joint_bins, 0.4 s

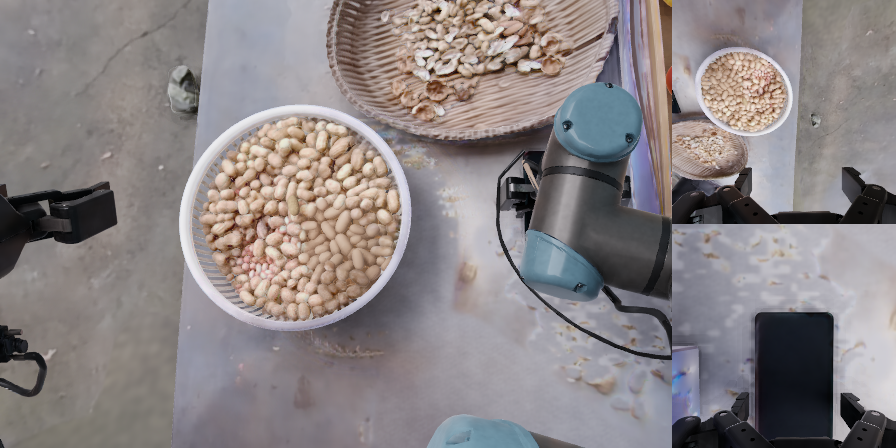R joints 75 -76 127 -141 -90 -14, 467 -197 17, 0 0 -100, 0 100 0, 88. L joints 72 -127 112 -103 -82 -17, 372 268 426, 48 -1 -88, -1 100 -2, 88. Camera 197 -59 1021, 24 14 -96, 3 -99 -14

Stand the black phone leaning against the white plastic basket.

128 130 129 125 128 128 255 128 128 128 128 128 128 255
